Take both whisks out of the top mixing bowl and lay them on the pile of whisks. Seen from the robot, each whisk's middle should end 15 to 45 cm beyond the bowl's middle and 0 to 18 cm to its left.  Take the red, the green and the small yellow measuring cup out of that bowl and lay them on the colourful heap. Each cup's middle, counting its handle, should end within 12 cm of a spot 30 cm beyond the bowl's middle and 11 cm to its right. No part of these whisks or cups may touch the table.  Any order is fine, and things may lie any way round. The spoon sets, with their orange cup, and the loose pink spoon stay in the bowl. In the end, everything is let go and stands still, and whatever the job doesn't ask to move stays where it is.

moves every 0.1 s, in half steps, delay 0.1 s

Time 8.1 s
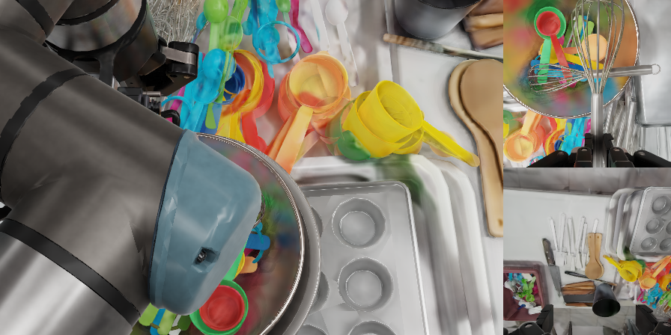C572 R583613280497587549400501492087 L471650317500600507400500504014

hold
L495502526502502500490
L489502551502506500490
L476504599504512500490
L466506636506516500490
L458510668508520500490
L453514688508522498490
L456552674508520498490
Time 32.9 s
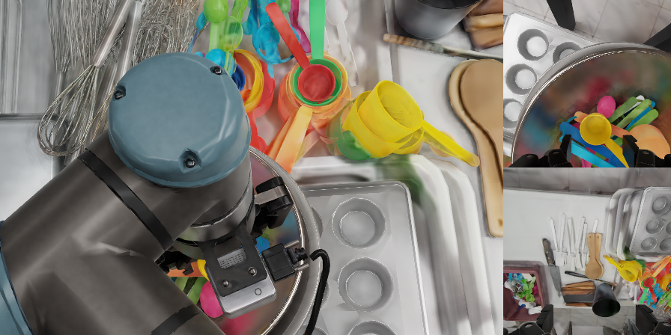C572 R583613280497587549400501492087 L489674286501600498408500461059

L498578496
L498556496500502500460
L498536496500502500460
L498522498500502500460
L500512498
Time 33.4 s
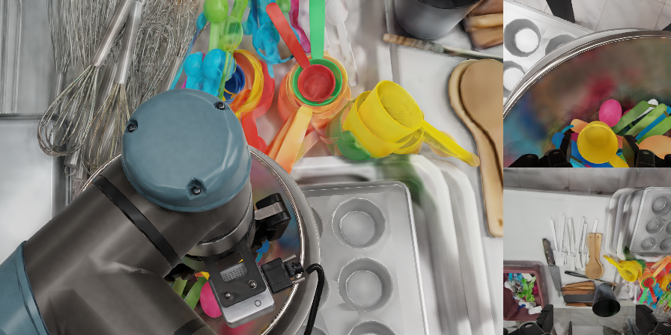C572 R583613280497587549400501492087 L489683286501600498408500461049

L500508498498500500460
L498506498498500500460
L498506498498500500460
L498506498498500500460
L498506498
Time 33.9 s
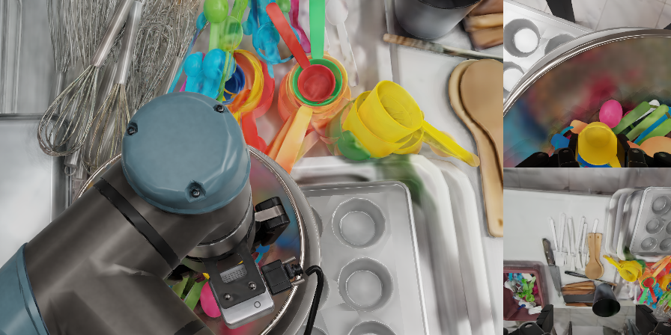C572 R583613280497587549400501492087 L489683286502600498408501461044

L498506498
L498506498
L498506498
L498504500
L498504500
L498504500
L498476500
L498448500
L498398500
L498350500
L511334525506506502490
L521330547512514505490
L530370568518520507490
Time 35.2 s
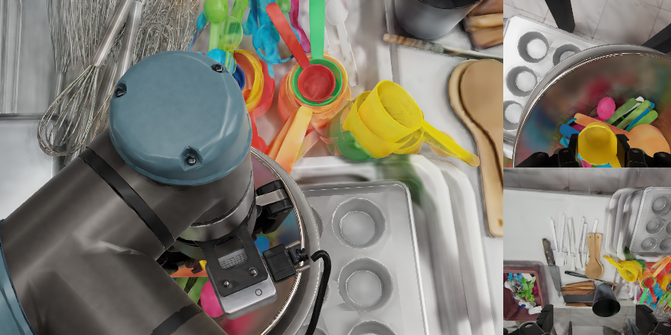C572 R583613280497587549400501492087 L490666287501600498407500462044

L538410580522524507490
L530448564518520507490
L521474545512514505490
L513488527506508502490
L507494514
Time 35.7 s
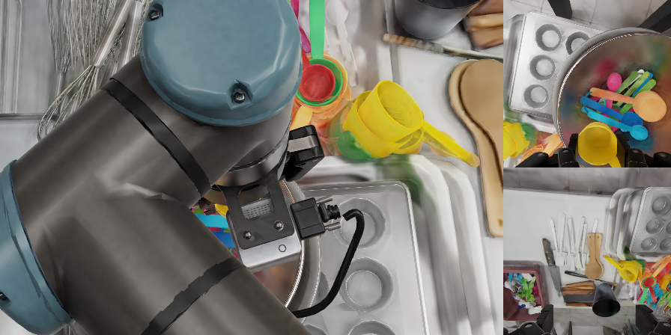C572 R583613280497587549400501492087 L494655297498600507404500472044

L504498506
hold
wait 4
L513500527502506500490
L525498555502512498490
L548498603504522494490
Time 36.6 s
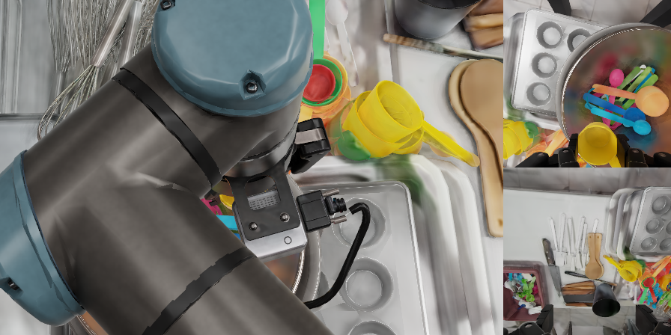C572 R583613280497587549400501492087 L495654298498600507404500473044

L568496642506530492490
L583510671507534490490
L590526687509538488490
L586568679507534490490
L579608667507530490490
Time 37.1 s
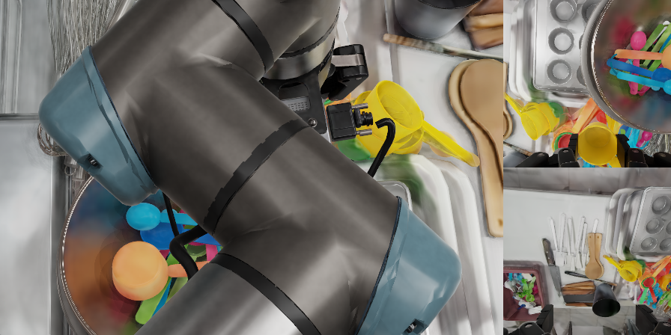C572 R583613280497587549400501492087 L507656321504599511401505490044

L564640636504522492490
L550660609502516494490
L534652576502510496490
L521638549500506498490
L513618527
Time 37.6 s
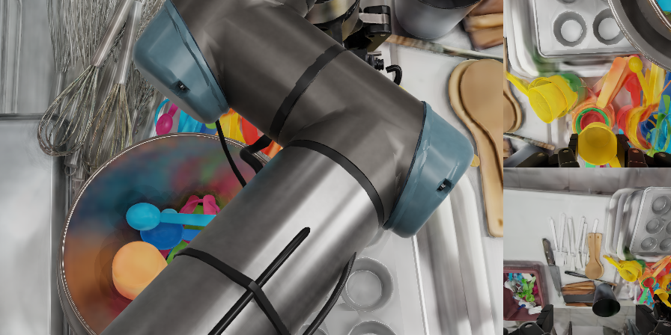C572 R583613280497587549400501492087 L515676339508599512400508500044

L505604512
L502574504500502500514
L500550502500502500514
L498528500500500500514
L498516500500500500514
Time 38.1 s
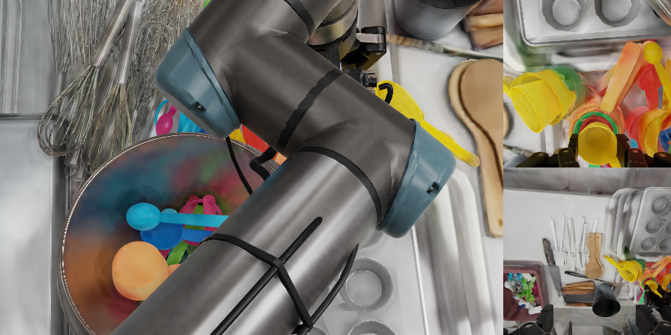C572 R583613280497587549400501492087 L516688341508599512400508501044

L498508500500500500514
L498506500
hold
hold
hold
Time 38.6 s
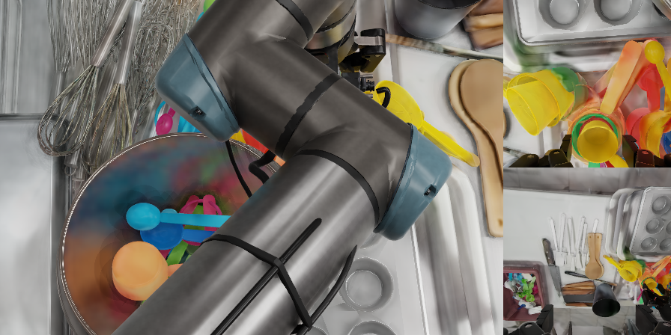C572 R583613280497587549400501492087 L516690341508599512400508501058

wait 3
L500474500
L500448500
L488412499502502502505
L476378501506504502505
L446354501512508505516
L420342499516512509516
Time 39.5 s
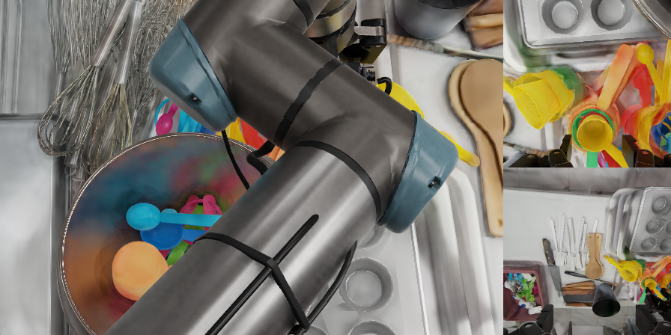C572 R583613280497587549400501492087 L514680341507599512400507502060

L404340499519514511522
L396342498519514511520
L406366497518514509518
L420388497516512509514
L444422497510508505508
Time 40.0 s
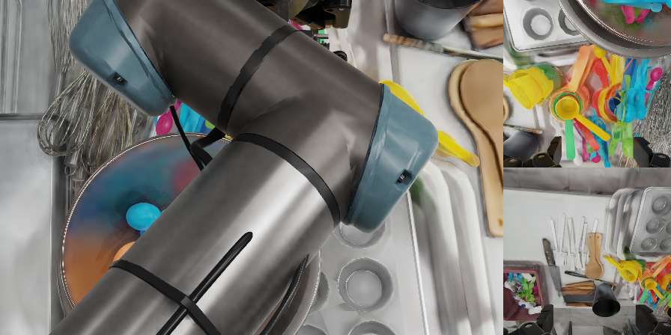C572 R583613280497587549400501492087 L500658341503598521400502509082

L464448498508504504505
L480470499
L490482499
L494490500
L498492498
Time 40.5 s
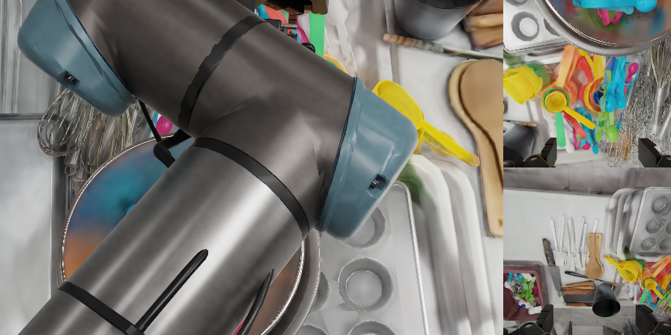C572 R583613280497587549400501492087 L496653341502597524401499511087

L498494498
L500496498
hold
hold
hold
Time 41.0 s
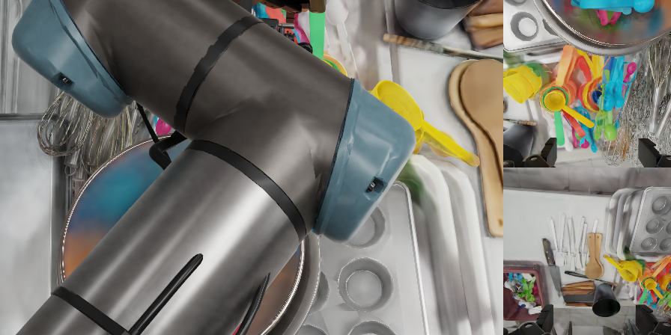C572 R583613280497587549400501492087 L495652340502597524401499511087

hold
hold
hold
hold
hold
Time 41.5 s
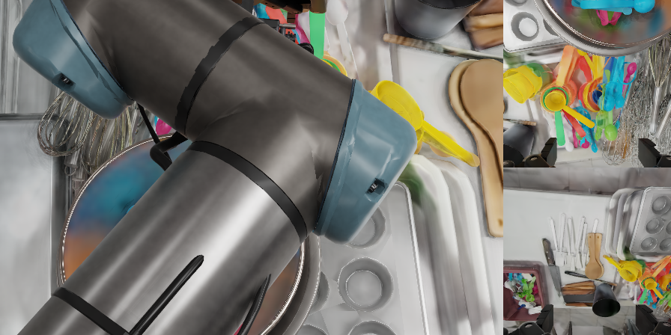C572 R583613280497587549400501492087 L496652340502597524401499511087

hold
hold
hold
hold
hold
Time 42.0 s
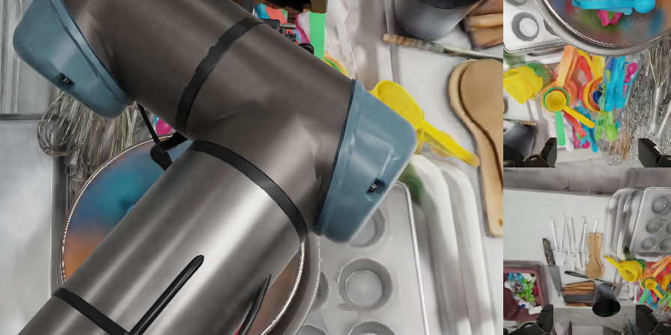C572 R583613280497587549400501492087 L496652340502597524401499511087

done
